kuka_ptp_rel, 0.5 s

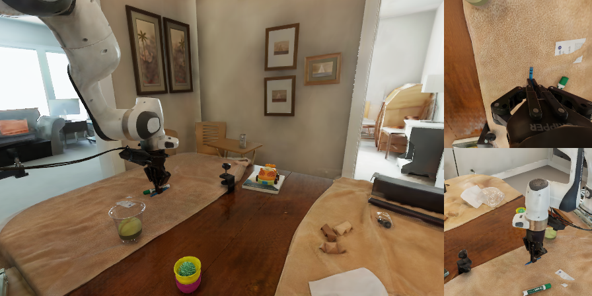R joints 11 27 17 -121 -14 148 26, 515 277 63, 2 2 -100, -21 98 1, 7. Camera 204 -449 435, 63 73 -27, 75 -66 -1

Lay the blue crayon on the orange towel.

PTP_REL {A1 6.93, A2 5.45, A3 -0.17, A4 9.17, A5 -1.26, A6 -4.02, A7 7.99}
GRIP(0.2)
